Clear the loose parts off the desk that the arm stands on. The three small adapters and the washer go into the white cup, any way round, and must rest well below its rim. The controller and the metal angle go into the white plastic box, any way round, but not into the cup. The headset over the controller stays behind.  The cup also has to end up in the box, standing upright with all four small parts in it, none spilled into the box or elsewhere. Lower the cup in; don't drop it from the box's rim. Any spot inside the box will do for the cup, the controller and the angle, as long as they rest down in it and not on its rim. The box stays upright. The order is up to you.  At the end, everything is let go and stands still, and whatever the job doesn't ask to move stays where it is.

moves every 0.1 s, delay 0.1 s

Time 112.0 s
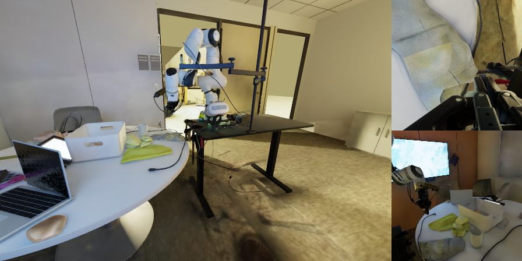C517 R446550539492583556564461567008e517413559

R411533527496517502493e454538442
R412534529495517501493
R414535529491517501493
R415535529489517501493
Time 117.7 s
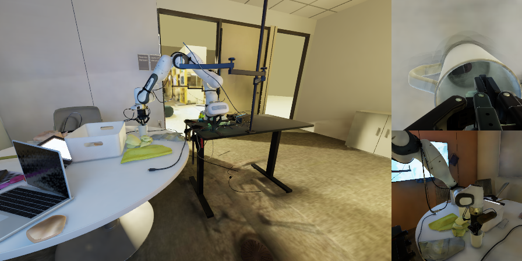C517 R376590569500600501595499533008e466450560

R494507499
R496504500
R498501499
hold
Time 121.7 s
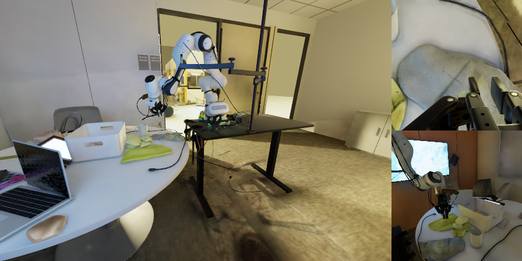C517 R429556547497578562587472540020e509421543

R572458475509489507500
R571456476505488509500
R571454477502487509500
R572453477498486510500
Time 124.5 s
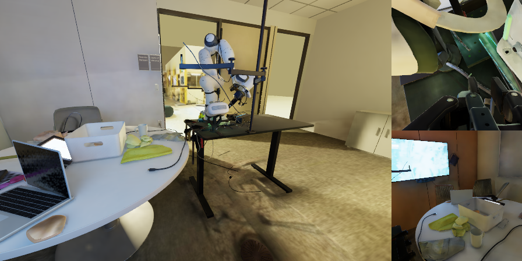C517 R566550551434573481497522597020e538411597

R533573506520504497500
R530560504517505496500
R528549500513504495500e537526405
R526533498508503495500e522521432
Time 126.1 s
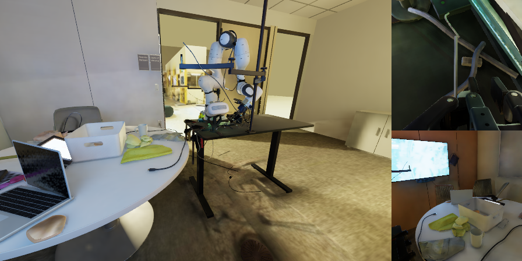C517 R575573553437578501501500600020e560416554

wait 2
R499499499
R499499499
R499499499
R499499499
R499499499
R499499499
R499499499
R499499499
R499499499
hold
R494503499499499502524
R489507498499499503524
R484512499499499505522
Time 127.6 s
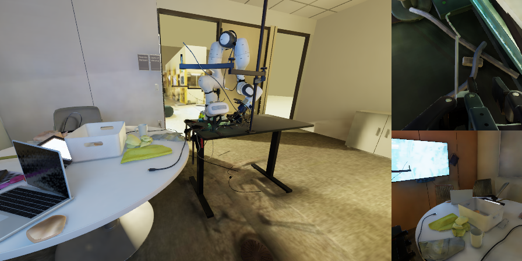C517 R575573552437578499500501600027e560416554

R481516500501499505512
R481519502502500505500
R482520504502501505500
R484520505502501505500
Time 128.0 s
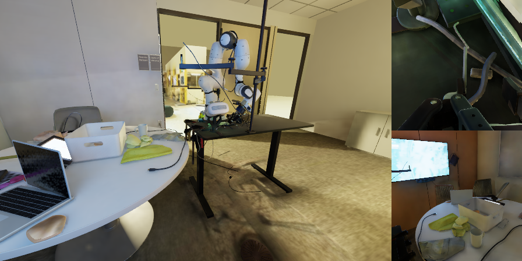C517 R569576550434575496498504600044e562418551

R486520505503501504500
R488518505503501503500
R489517504502501503500
R491516504502501502500
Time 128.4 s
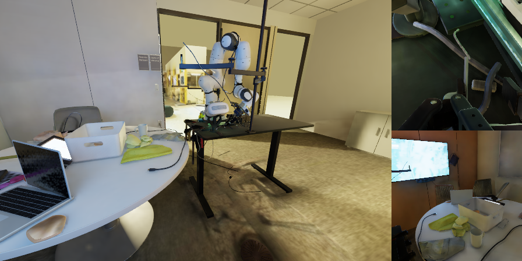C517 R564579550432573496497503600044e564421546

R493516504
R494515505
R494514505
R495513505
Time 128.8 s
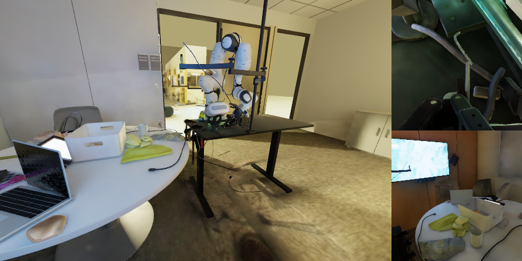C517 R562582550431572495497503600044e565423543

R495512505
R496510505
R497509505
R498507505
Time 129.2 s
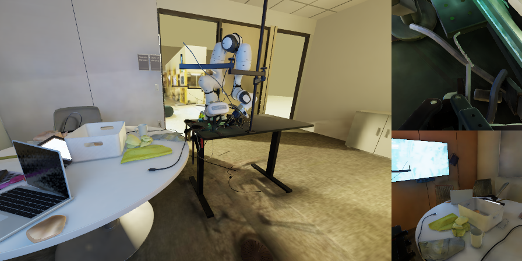C517 R561583550431572495497503600044e566424542

R499507505
R499507505
R499507505
R499506504
R500505503
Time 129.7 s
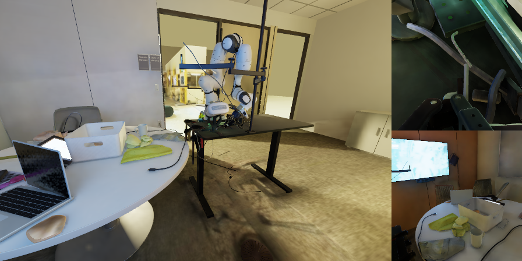C517 R561584551431572497497502600044e566424541

R501503501
R502501499
R503500498
R502499498
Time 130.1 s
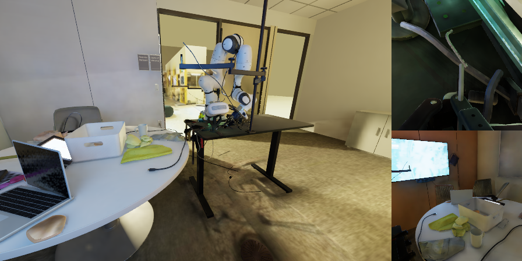C517 R561585552431572498498501600044e567425540

R501499498
hold
hold
hold
R499499500500500500460
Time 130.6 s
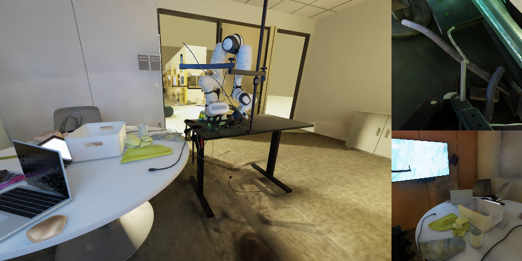C517 R561585552431572498498501600044e567425540

R499499500500500500460
R499499500500500500460
R499499500500500500469
R499499500500500500471
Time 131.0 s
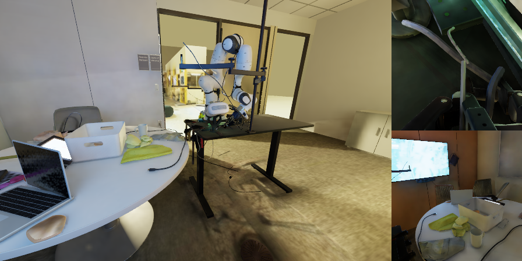C517 R561585552431572498498501600029e567425540

R499499500500500500471
R499499500500500500471
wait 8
R506490499496500501490
R513481498492499502490
R518473496480499503490
R523468494470498503490
R523465493463499502490
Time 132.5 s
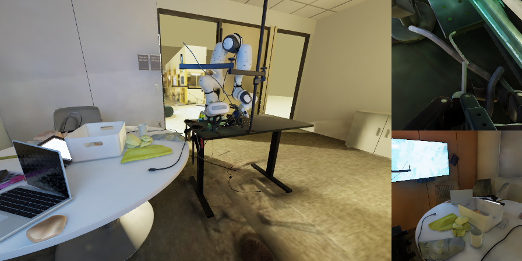C517 R563580550429570488497514599029e568423545

R522463494460501501490
R520455494459505497490
R519447494460508493490
R518433494463512488490
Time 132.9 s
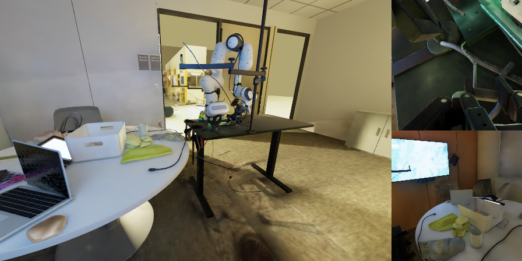C517 R568569548429560463499552585029e568418559

R516421493465515484490
R509410493471517481490
R501403492476518479490
R488402492486518477490
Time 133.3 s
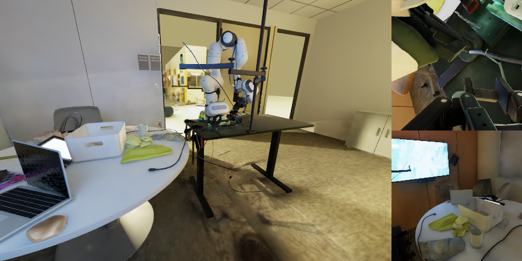C517 R571549548428557460521572566029e553411579

R482400489494518474490e343530631
R472402484504519471490e342551618
R466404480510520468490
R454416478516522467490
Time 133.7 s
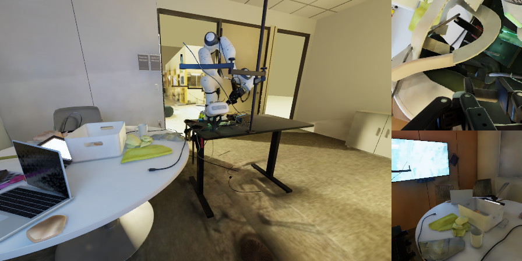C517 R560527547427564478541567562029e525413603

R445430478519523467490
R435452476520523472490
R425473475521523481490
R420493473522523490490
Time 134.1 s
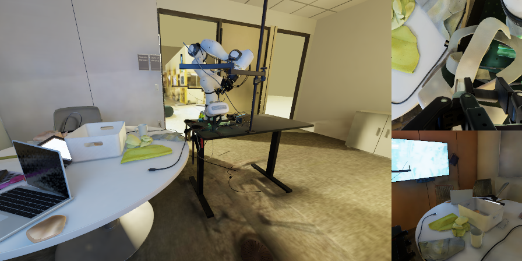C517 R542510539446584509572540557029e506424619

R419505472522524496490e552464472
R419511472521525501490e559452448
R420514469519526504490
R419519470516526506490
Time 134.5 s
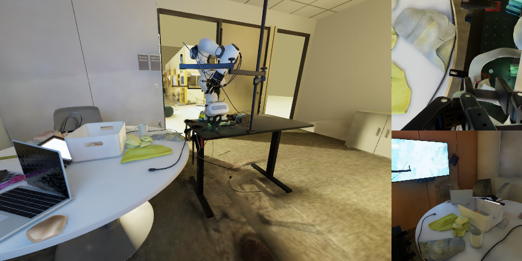C517 R518513534456583535586528543029e514421618

R418524471514526507490
R416528477512526507490
R414530482509526508490
R413533488506526509490
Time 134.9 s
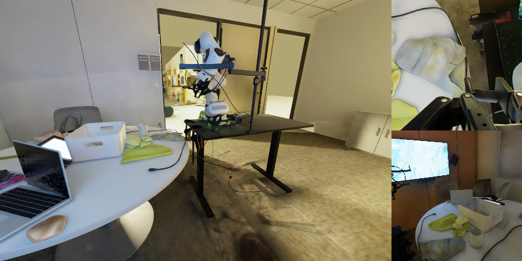C517 R495521530464577553593527523029e523411599

R412534494504526510490
R413536500502527511490
R412537505500527511490
R412538510499526511490
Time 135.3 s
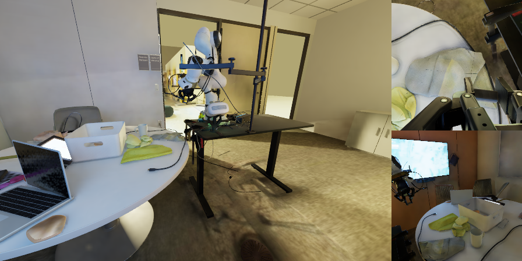C517 R472531531475576561594533498029e523409580

R411538514498526511490
R411538519497526511490
R412539521496526511490
R414539523494526510490
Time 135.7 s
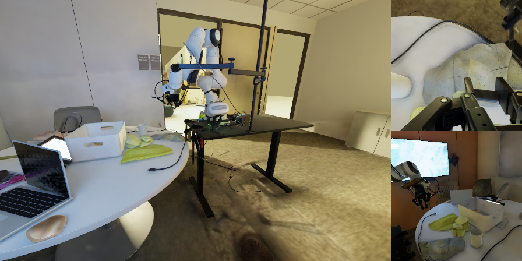C517 R449542538485578561588538472029e519411564

R414540525493526510490e463530437
R414540527492526509490e456534444
R414540528491525508490
R415541529488524507490
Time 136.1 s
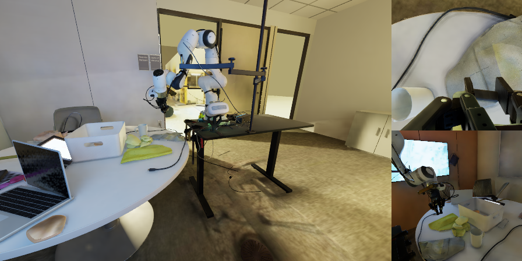C517 R426552547494584554573541445029e510417552

R415542529486523506490
R415541530483523505490
R414541531481522505490
R418539529479521504490
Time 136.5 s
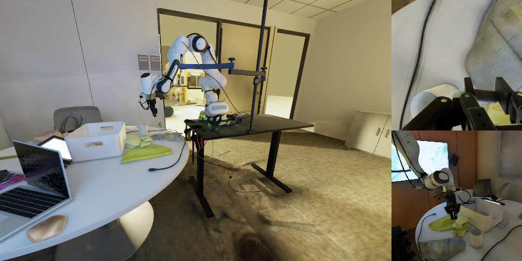C517 R404561557500593538553532421029e495426548

R422537527477519504490
R432533522477516503490
R439530517478513503490
R451525511481510502490
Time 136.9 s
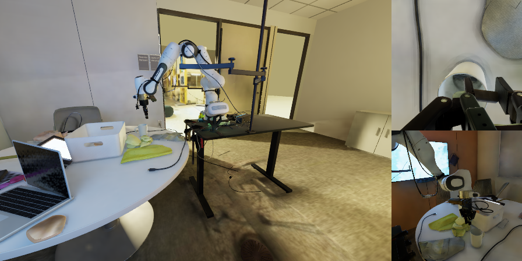C517 R385568567501599515535513407029e481433555

R459522506484507502490
R472519500489504501490
R483517495494501500490
R491515492497500499490
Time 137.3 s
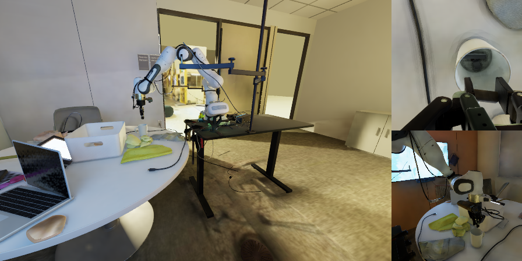C517 R376570570499600502528502404029e474437561

R495514491
R496514493
R497513496
R497512498
